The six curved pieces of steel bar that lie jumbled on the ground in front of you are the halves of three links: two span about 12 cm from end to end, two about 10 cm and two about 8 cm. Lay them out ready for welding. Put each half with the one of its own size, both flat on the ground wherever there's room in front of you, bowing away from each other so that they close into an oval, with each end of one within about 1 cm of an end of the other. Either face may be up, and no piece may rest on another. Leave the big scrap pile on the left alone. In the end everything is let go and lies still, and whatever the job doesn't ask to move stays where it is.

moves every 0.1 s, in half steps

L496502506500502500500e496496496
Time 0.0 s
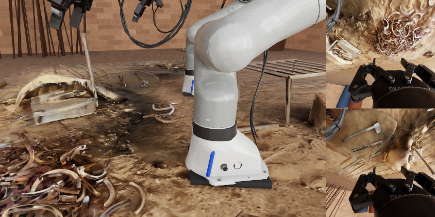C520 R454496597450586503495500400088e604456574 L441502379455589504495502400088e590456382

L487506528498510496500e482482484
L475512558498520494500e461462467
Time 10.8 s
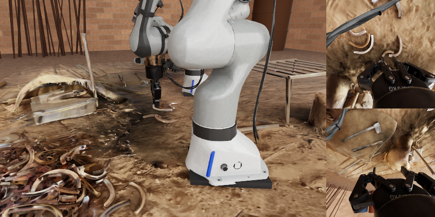C520 R454496597450586503495500400088e604456574 L486581478503600503526502403033e520431407

L424498493494418504500
L448500495496442504500
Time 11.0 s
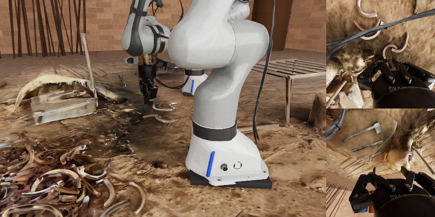C520 R454496597450586503495500400088e604456574 L480580478501600502548501412033e519431408

L466500495496464502500
L488500500498482500500
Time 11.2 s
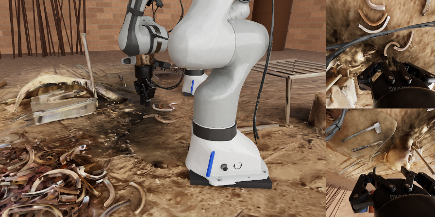C520 R454496597450586503495500400088e604456574 L476580477500600500560500420033e518432408

hold
hold
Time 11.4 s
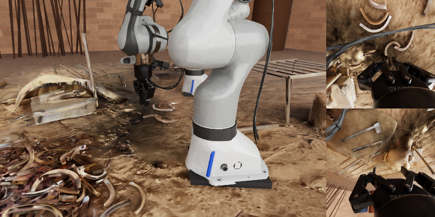C520 R454496597450586503495500400088e604456574 L476580477500600500561500421033e517432409

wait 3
L508516504
L512530506
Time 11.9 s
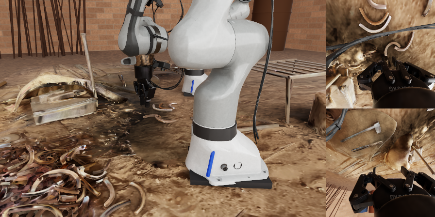C520 R454496597450586503495500400088e604456574 L477582478500600500561500421033e517432410

L514546508
L512548508
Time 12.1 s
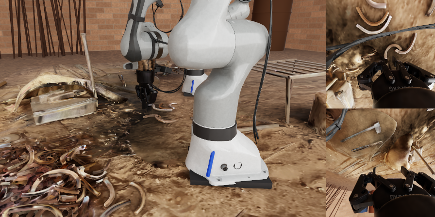C520 R454496597450586503495500400088e604456574 L478587478500600500561500421033e516434414

L506538506
L502530504
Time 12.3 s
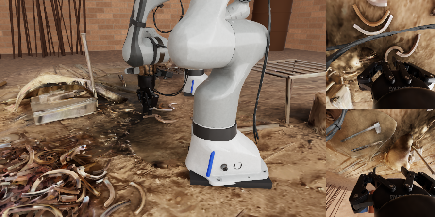C520 R454496597450586503495500400088e604456574 L479591479500600500561500421033e514436418

L498520502
L500516502
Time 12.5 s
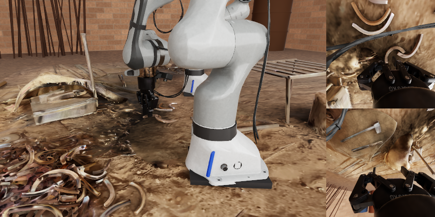C520 R454496597450586503495500400088e604456574 L479593479500600500561500421033e514437420

L500512502
L498508502
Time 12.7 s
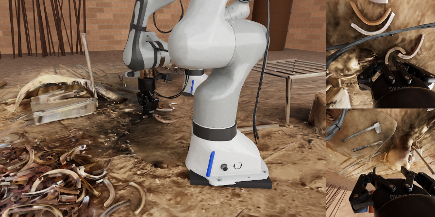C520 R454496597450586503495500400088e604456574 L479594479500600500561500421033e513437421

L498506500
L498506500
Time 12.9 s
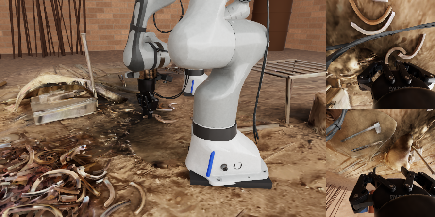C520 R454496597450586503495500400088e604456574 L479595479500600500561500421033e513438422

hold
hold
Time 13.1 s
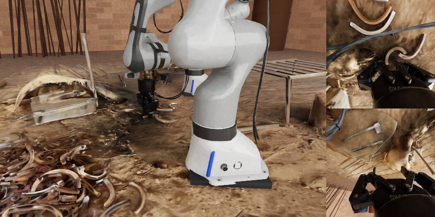C520 R454496597450586503495500400088e604456574 L479595479500600500561500421033e513438422

L500500502500500500468
L500500502500500500468
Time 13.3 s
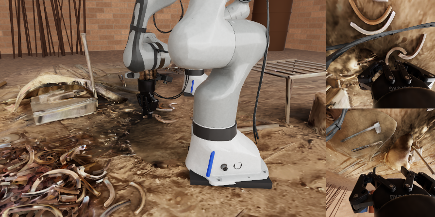C520 R454496597450586503495500400088e604456574 L479595479500600500561500421024e513438422

L500500500500500500471
L500500500500500500481
